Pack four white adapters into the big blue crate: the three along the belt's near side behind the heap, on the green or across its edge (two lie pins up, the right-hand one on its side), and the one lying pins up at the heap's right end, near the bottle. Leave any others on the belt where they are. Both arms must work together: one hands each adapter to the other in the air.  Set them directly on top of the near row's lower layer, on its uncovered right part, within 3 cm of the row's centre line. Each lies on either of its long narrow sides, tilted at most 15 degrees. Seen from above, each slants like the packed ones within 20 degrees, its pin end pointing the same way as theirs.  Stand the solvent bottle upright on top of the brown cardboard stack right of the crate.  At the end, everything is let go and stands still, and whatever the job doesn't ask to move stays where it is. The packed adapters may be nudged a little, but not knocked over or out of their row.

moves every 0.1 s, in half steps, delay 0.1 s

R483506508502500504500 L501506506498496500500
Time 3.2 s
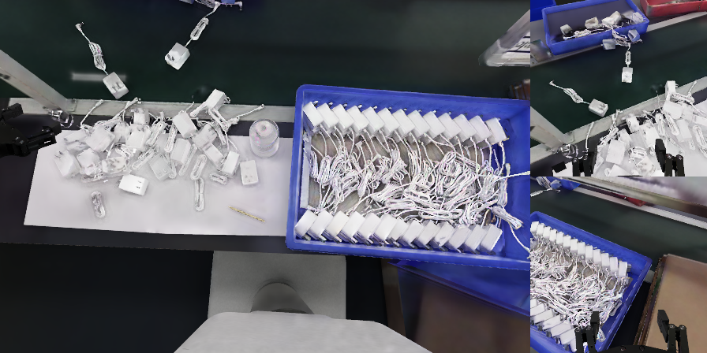C577 R644624271465557575590499543071e616594161 L403631308535559573591499458070e398634196

R466510518505500507500 L503512512498492500500
R439518530508498513500 L508520517496486499500
R422520536508496515500 L509526521494482499500e507508505
R405526544510494517500 L514532529494480499500e510514515
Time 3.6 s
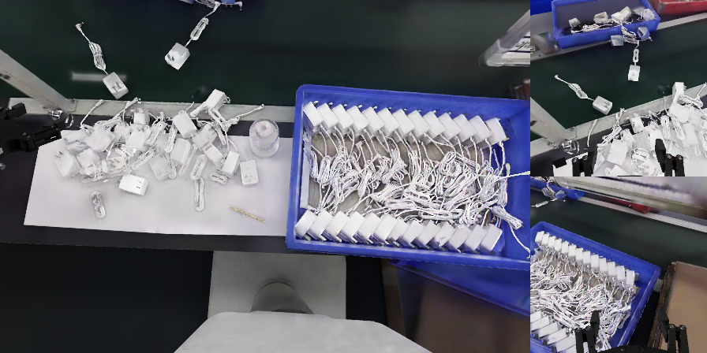C577 R636627276462552577590503543071e615597161 L403634310528560575594498466070e399635197

R393528550512494519500 L514540531492476499500
R387528550510492519500 L518536532492476497500
R385526551510490519500 L510546529488474501500e463458497
R385526549510490517500 L510554531486472502500
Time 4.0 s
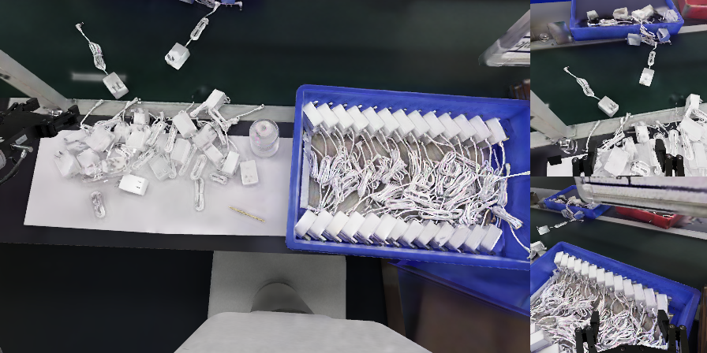C577 R612634287452539578587512547071e614603163 L405640318515563576599495484070e397634199

R383526549510488515500 L514556532486470500500
R383524547509486511500 L516550534488470500494
R383524547507484509500 L515546536490472499494
R381524545507482507500e537508556 L519540536492474499495
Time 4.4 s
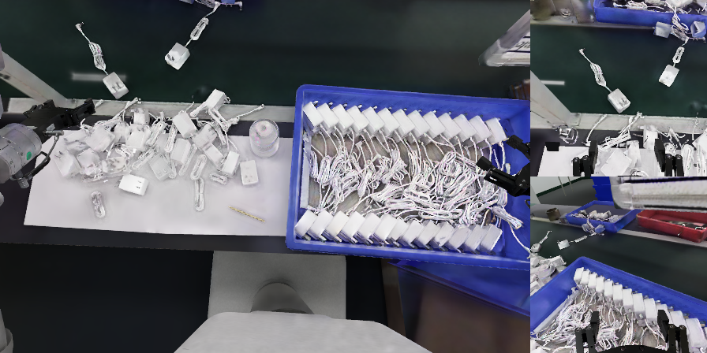C577 R590640297443530576582517555071e617608169 L406651324499569572600495507066e397635205

R380522543506480503500 L519536536494476497500e521524556
R380522539504476500500 L521534536494478497500e511512553
R380518537504474498500 L512538535492476499500
R382516537503472490500 L517536536492476499500
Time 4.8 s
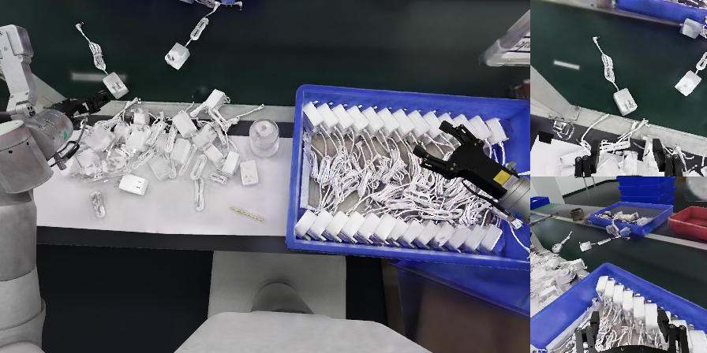C577 R569645303433528569574517565071e623610182 L407657330487573567597496523064e401639215

R384516537502468486500 L519536536492476497500e509500557
R383508535501464478495 L519536536494476497500e501492556
R384502537500460472495 L508536533492474501500
R379492535502456469494 L514538534492474499495
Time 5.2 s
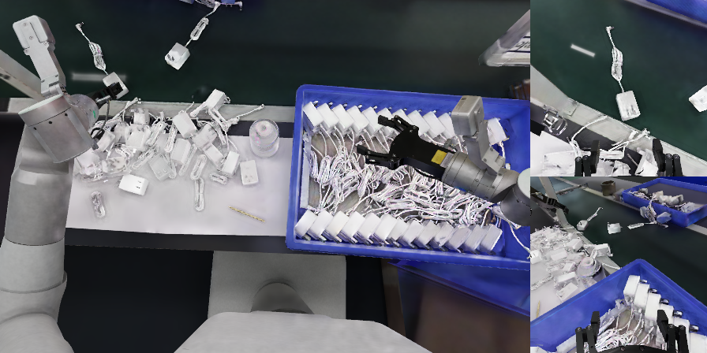C577 R542653308423543547555509583067e625616206 L409666337474577558590497544064e404639228

R377490536502456469500 L519538536492476497500e484466563
R381488533502458471500 L516534532492478497500e422400570
R387488532500460472500 L489526528493478507500e431392575
R405490526501466476500 L489520526495482507500
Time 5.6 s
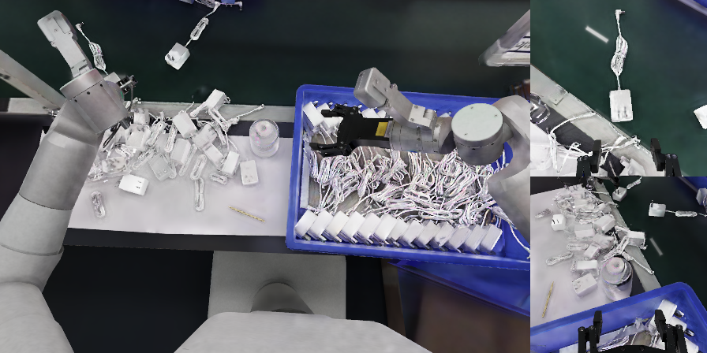C577 R519656312424562521529502596064e616623232 L413674343467581548580497560060e400631241

R418490524502472482500 L497516523495486505500
R444496517500480486500 L502512516496488500500e497460541
R459496513501486490500 L498504512498492502500
R479496507501494494500 L497500508
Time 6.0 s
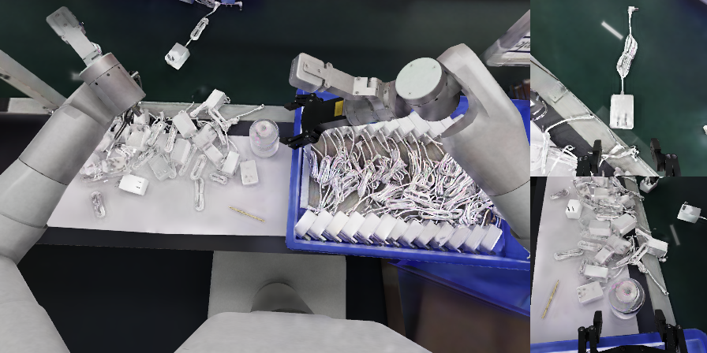C577 R508656315429570510515500599064e607622249 L413677346462582543575500566060e398622249

R492496503
hold
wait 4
R490512501 L493514505500504500500
R480526501 L485528510500506500500
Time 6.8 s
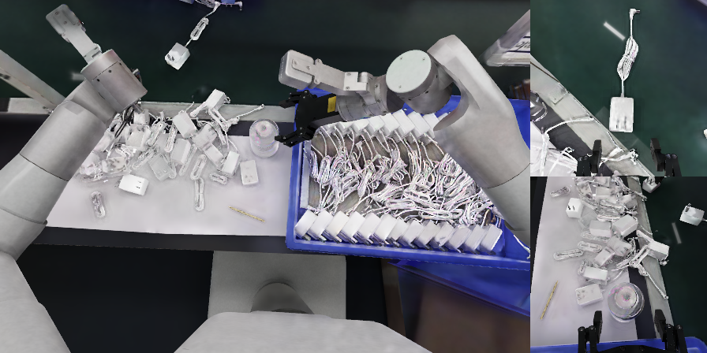C577 R506656315430571510513499599064e605621252 L413677347462582543575500566060e398621250

R468540500 L472544516498506502500
R462548501 L466554518498508502500
R466540498 L476546515
R471530498 L483536510
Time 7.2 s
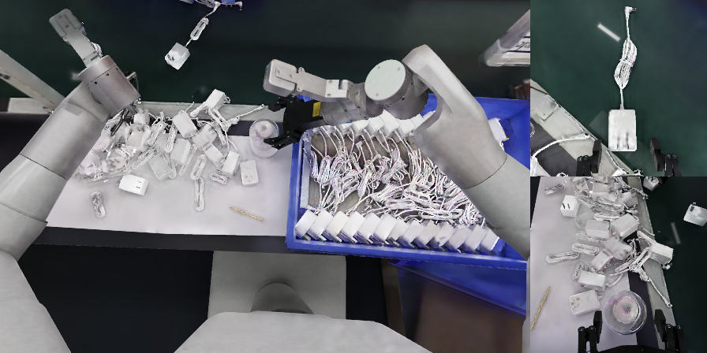C577 R499664316430571510513499599064e600624253 L407686351464582545578500563060e399621250

R482518500 L493522509
R488514500 L493514507e501492508
R496508500498500500460 L497506504500500500460e497492504
R498506498498500500460 L496498502500500500460
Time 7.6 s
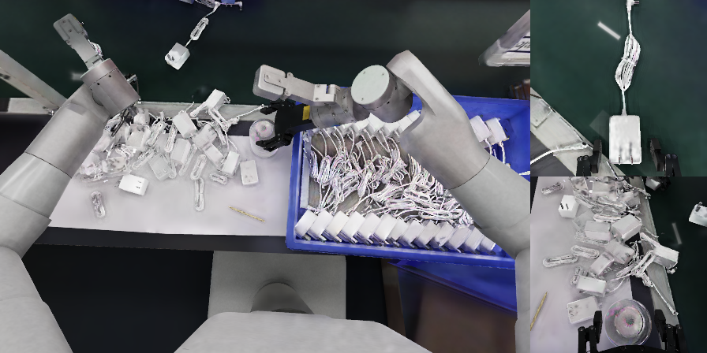C577 R497666316430571509513499599053e598626253 L406690352464582545578500562048e400622251

R500502500500500500460 L498498500500500500460
R500502498500500500466 L498498500500500500465
R500502498500500500468 L498498500500500500465
R500502498500500500468 L498498500500500500465
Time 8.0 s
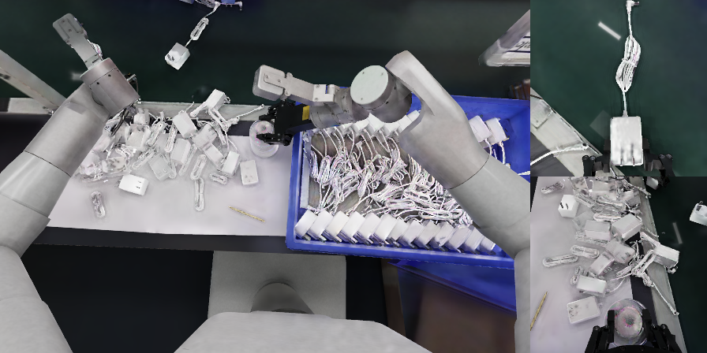C577 R497666316430571510513499599034e598625254 L406690352464582544578500563036e399621252

R500502498498500500468
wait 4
R500480500 L500486500
R500458498 L500474500
R496422500 L504456501502502500490
R497398504 L510444499502504500490
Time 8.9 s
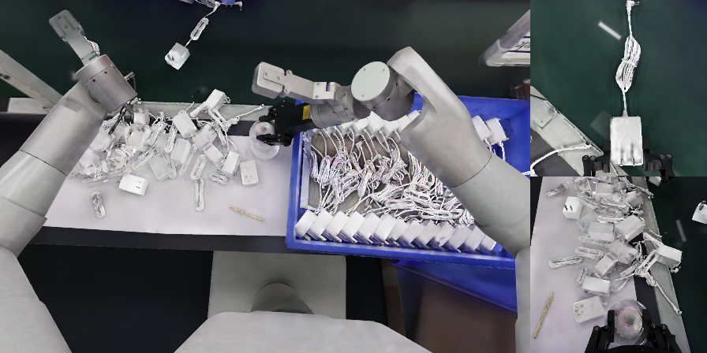C577 R497663315431572507513502599033e598624255 L406686352464582544578500562036e398620251

R496376500506500503490 L528438495503508496490
R497362494506500501490 L543436491505512493490
R527372489506504501490 L557450485507518491490
R555386487506510501490 L566464482507522489490
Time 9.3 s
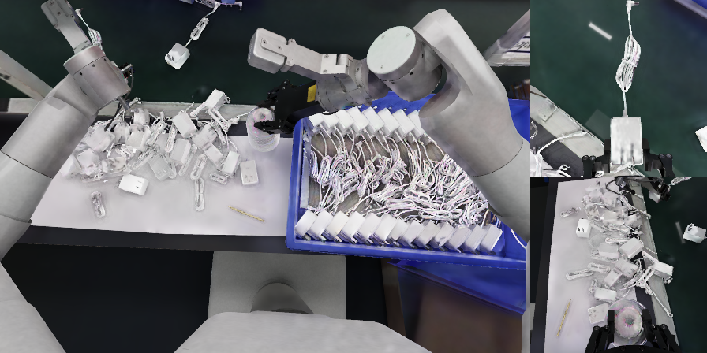C577 R497640313430571508514502599033e600618258 L413675351471582549582496557036e395617249

R597438488506518501490 L572480477504522487490
R619474485506520501490 L576486476506522487490
R635504481500524498490 L578490476506524487490
R635506481500524498490 L577492474506524487490
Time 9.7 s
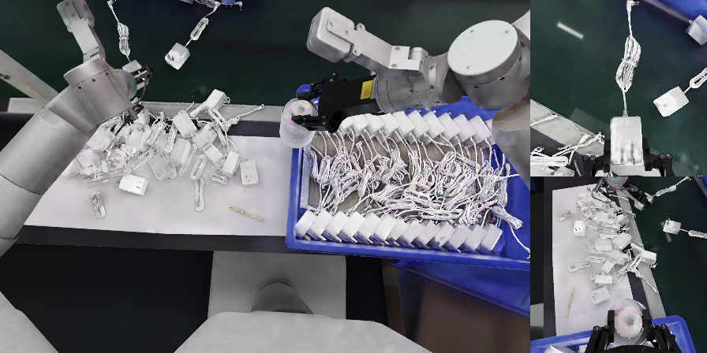C577 R516629309431570518525500597033e613615248 L428670347487582556589485542036e392615245

R635506481502524498490 L575490474506524487490
R634508479502524498490 L575490474505522489490
R634510477500524498490e565438375 L575490474505522489490
R634512477498524496490e557416374 L579490474506524487490
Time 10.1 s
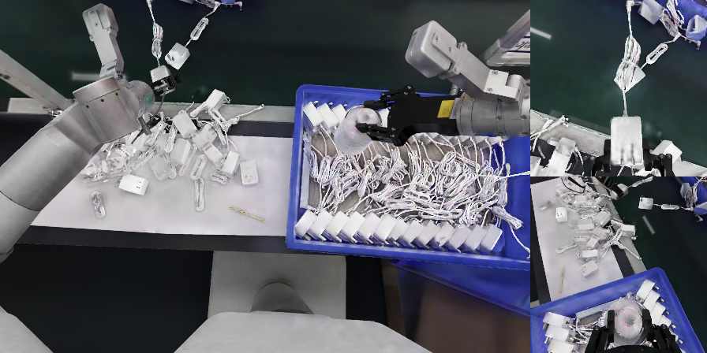C577 R545629305434569530542500591034e627608223 L446667341506579561594474524036e390615242

R638514477497524494490 L575490474506524487490
R636516473497524494490 L575490474506522487490
R639522468496524497490 L575490474506522487490
R649520467496526499490e476542404 L577492472504524487490
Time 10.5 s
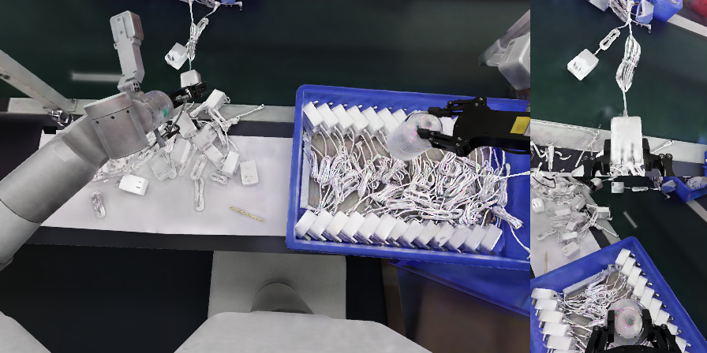C577 R566628302440570539553498585034e633600205 L460664338522575563593466509036e389615241

R649520469496530502490 L577494472504524487490
R636516473496528502490 L579492472504524487490
R626508476498524502490e485496445 L579494472504524487490
R628502480500524500490e492482453 L579492472506522487490e516528502
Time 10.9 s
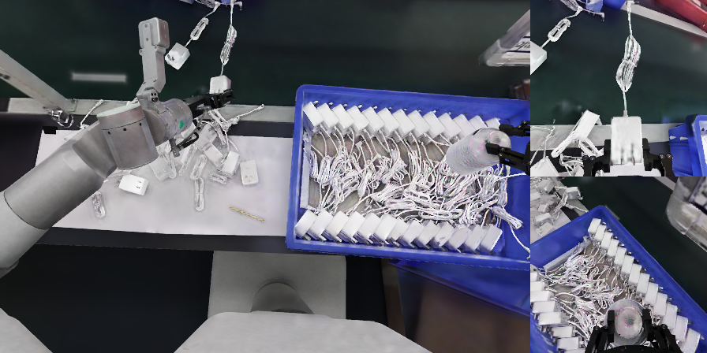C577 R595631296448570548567500574034e628606190 L475661333539569561590457491036e390617241

R630508476498524498490 L579492472504522487490e518532502
R630506478500524500490 L581490472504524485490
R628502480500524502490e499474476 L580488476506524487490
R627500482500524500490e504462481 L577492474504522487490
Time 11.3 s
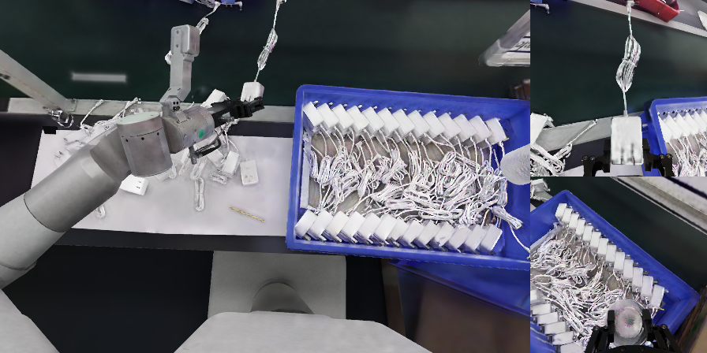C577 R620632292455570555578500563034e626604183 L491659328555562556583450474036e393621242

R628506478498524498490 L579492472504522487490
R626504478500522498490 L579490474506524487490
R627502482502522498490 L579490474504524487490
R623502485502522500490e515458510 L577490474504522487490e536534512
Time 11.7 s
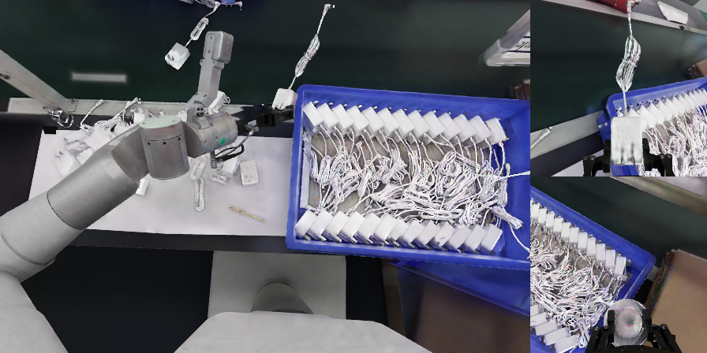C577 R646633287465571561587500549034e627599181 L507656323569554548572444459036e398625245

R613524486500518500490e516454514 L579490474506522487490e540536511
R605556483496514499490 L579490474504522485490
R571574489498508500490 L573492475504522487490
R544574498 L570490477505520489490
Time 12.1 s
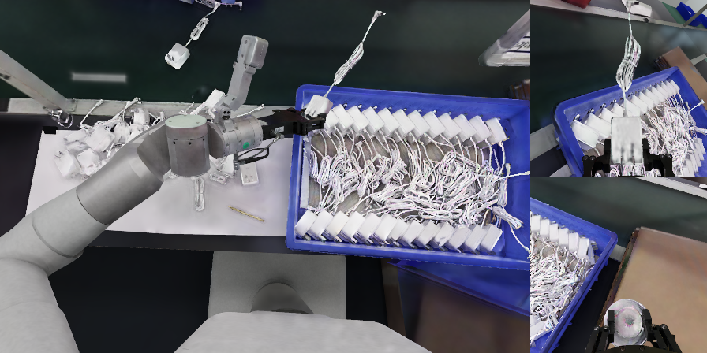C577 R669643284472571565592500539034e630593185 L525653317582544537558440444036e405631248

R521552503 L558492481503518492490
R511532505e508482513 L548494484503516492490
R503514510e505482507 L535498490503510494490e523514505
R500514500 L527500491501506496490e520514501
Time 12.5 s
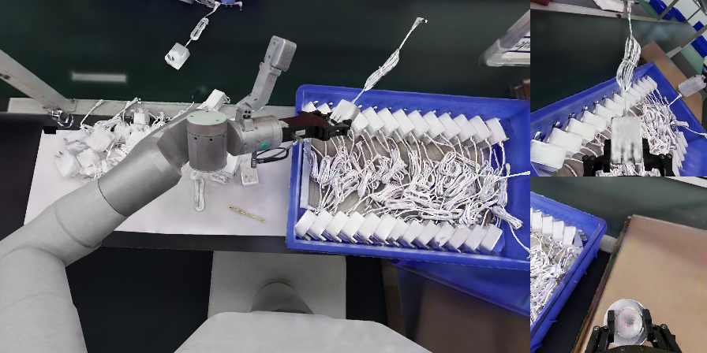C577 R671651284472570566592500538034e632591188 L533651314587539530549439437036e410633251

L515500492
R500498504 L504500498
R500498504
R500498504
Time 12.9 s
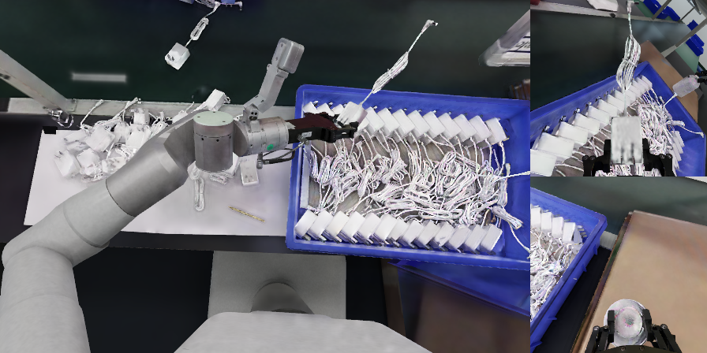C577 R671652284472571565592501539034e632590189 L536651313588538528546439436036e412634251

hold
R500498502500500498524
R500498502500500498524
R500498500500500500521
R500500498500500500506
hold
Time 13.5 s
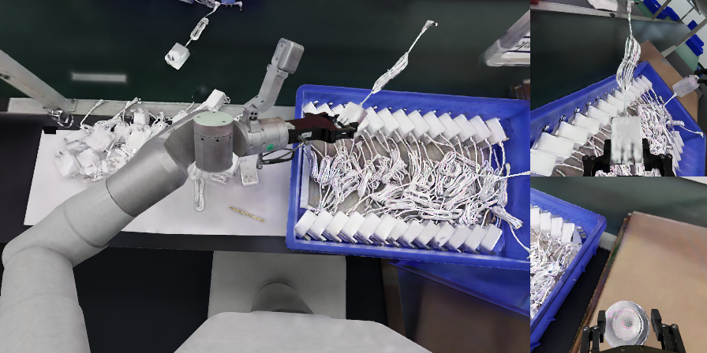C577 R671652284473571565592500539056e632590189 L536651313588538528546438436036e412634251

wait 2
R503486494
R506472487
R509448479
R511432474
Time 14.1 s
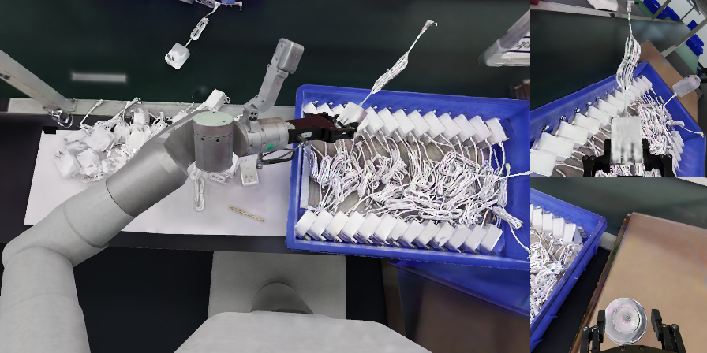C577 R672648282473571565592500539056e631590187 L536651313588538528546438436036e412634251

R476430487509488493492
R441434499516474484492e484492456
R405464514519462477495e480494450
R386500520519458471500
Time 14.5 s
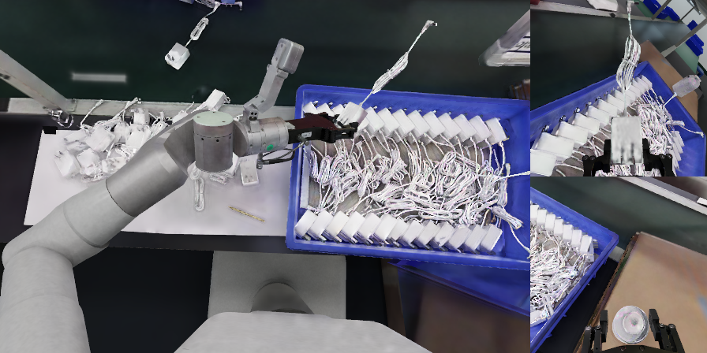C577 R663634282470567567584486552049e629591180 L536651313588538528546438436036e412634251

R374512524521454471500
R374510526523454473500
R374506528523454473500
R374506528523454473500
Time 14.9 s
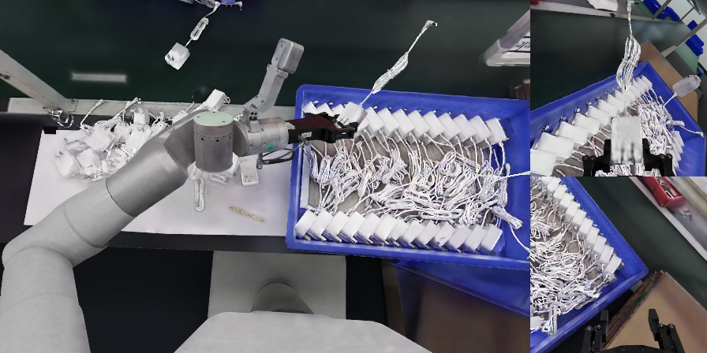C577 R641636287463565567561463570049e626592175 L536651313588538528546438436036e412634251

R375506530523454473500
R375506530523454473500
R373504530523452473500
R371504530523452473500
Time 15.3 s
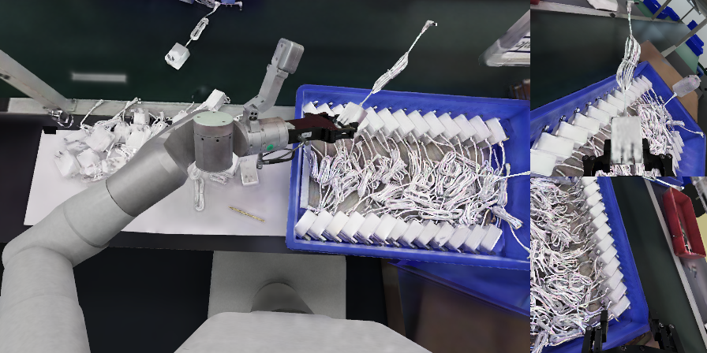C577 R614637294454562563521439576049e626593176 L536651313588538528546438436036e412634251

R371504530523452473500
R371504530523452473500
R373504530523452473500
R373506528523452473500
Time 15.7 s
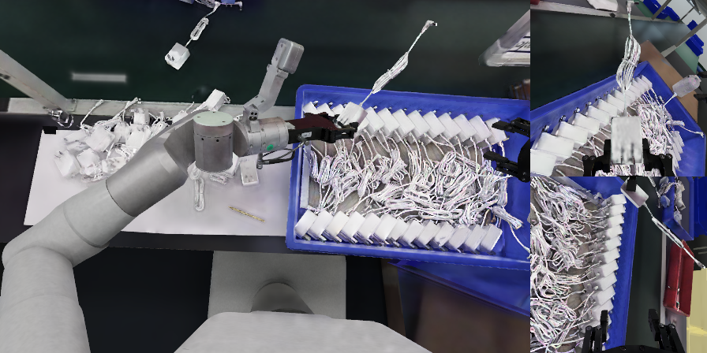C577 R589639300447562558483426565049e630590185 L536651313588538528546438436036e412634251

R373506528523452471500
R370506526521452471500
R378504525519454473500
R386506522519456473500
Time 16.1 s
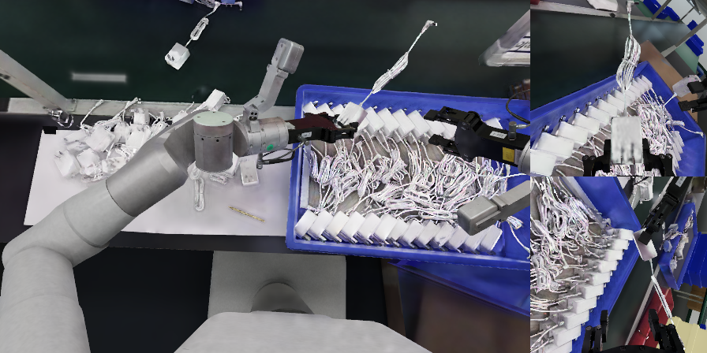C577 R568640306443564551454423545049e634583200 L536651313588538528546438436036e412634251

R405506518517464478500
R419508510512470482500
R444510507506478487500
R461506507505484489500
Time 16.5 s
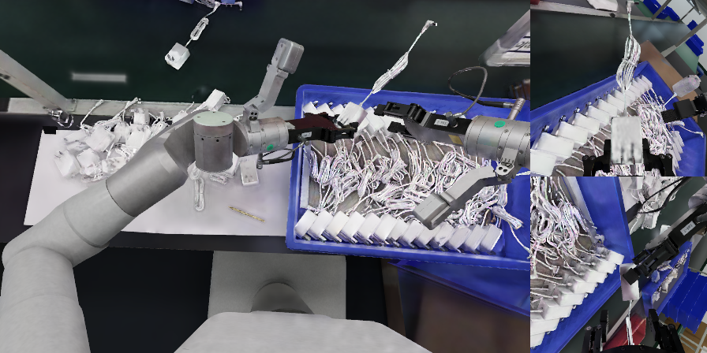C577 R550640310441567545435427523049e635575218 L536651313588538528546438436036e412634251

R483502506503494494500
R494500503
hold
hold
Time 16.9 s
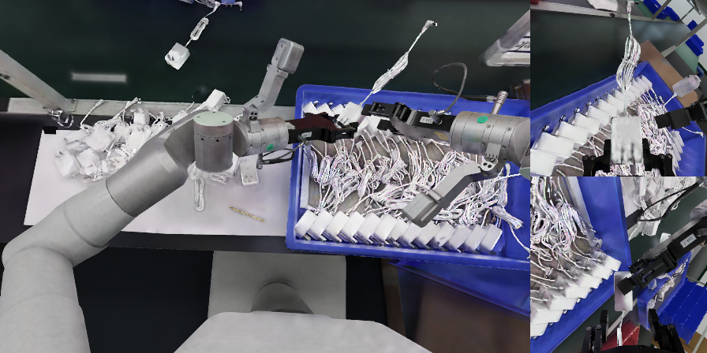C577 R547641311442568544432429519049e633572224 L536651313588538528546438436036e412634251

R495510507
R490520515
R485532522
R481542525
R482538518
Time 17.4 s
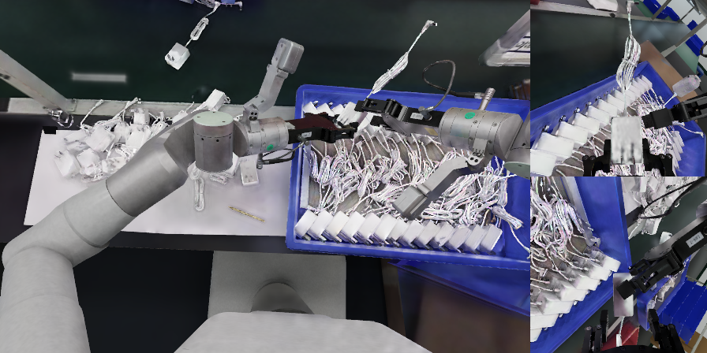C577 R544644314441568544432429519049e632571229 L536651313588538528546438436036e412634251

R485528510
R491518505
R495512505
R499506504500500500460
